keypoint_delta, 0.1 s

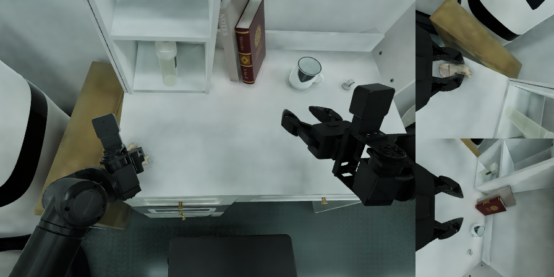R 254 490 296, -13 57 81, 99 -1 17, 61. L -197 692 246, -20 84 51, 93 0 37, 31. Camera 719, 6 91 40, 100 -6 0

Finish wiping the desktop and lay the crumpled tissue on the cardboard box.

R500500500496500499505500501 L480458491481499495517499509
